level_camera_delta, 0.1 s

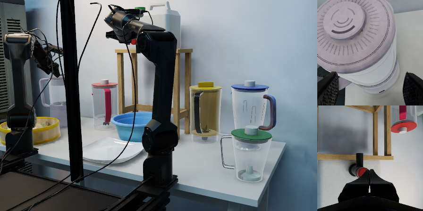R -125 -15 1337, 10 34 93, -99 0 10, 0. L -523 133 1603, 21 73 65, 84 21 -50, 57. Camera 421, 0 18 98, 100 1 0

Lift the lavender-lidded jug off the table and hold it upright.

R500500500 L472514504497493499494
